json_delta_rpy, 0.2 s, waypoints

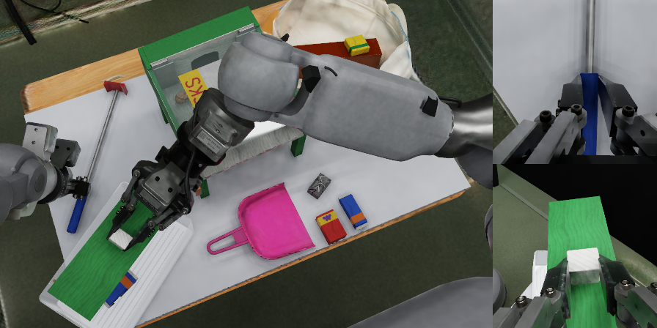R 337 143 281, -25 78 -57, 75 53 39, 26. L 553 215 14, 26 -17 -95, -53 -85 0, 16. Camera 107 48 979, 36 -14 -92, -37 -93 0

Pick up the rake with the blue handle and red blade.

{"right": {"position": {"x": -16.1, "y": -11.9, "z": 9.3}, "rotation": {"roll": 3.0, "pitch": -4.7, "yaw": -1.2}, "grip": 0.00}, "left": {"grip": 0.00}}
